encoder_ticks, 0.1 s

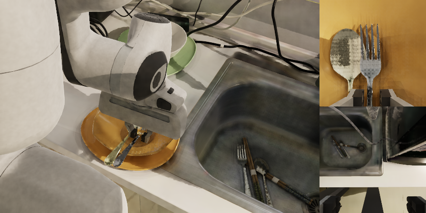R joints -1 -43 -1 -156 0 116 44, 330 -260 354, 5 1 -100, -2 -100 -1, 78. L joints 5 12 4 -157 1 154 47, 327 302 51, -25 -2 -97, 9 -100 0, 18. Camera -117 7 733, 59 32 -74, 49 -87 1
2038,1556,2038,274,2049,3366,2554,78,2106,2180,2089,257,2062,3803,2585,18

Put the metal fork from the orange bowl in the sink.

2038,1556,2038,274,2049,3366,2554,78,2111,2191,2082,254,2046,3817,2593,13
